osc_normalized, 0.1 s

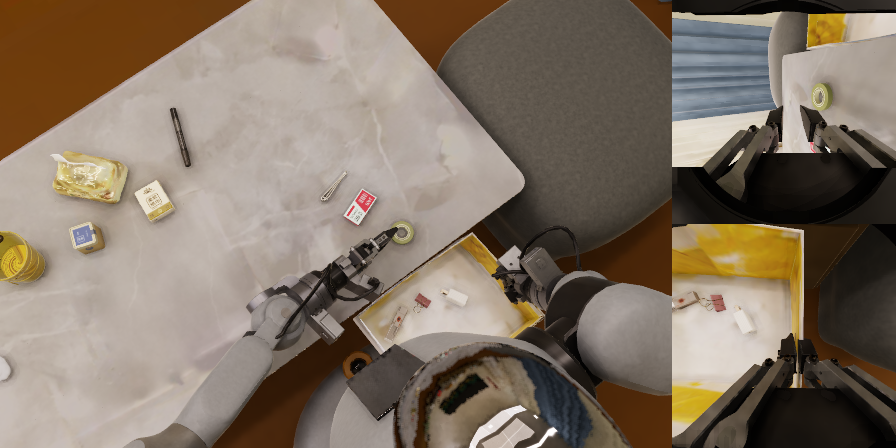R 102 -355 -46, 36 -2 -93, 4 -100 4, 5. L 296 -198 71, 6 -95 -29, -2 29 -96, 26. Camera 123 64 1300, 20 -15 -97, -60 -80 0

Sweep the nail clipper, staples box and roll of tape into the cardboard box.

[0.001, -0.063, 0.001, -0.004, -0.001, 0.000, 1.00, 0.174, -0.012, -0.003, 0.006, 0.000, 0.054, 0.47]
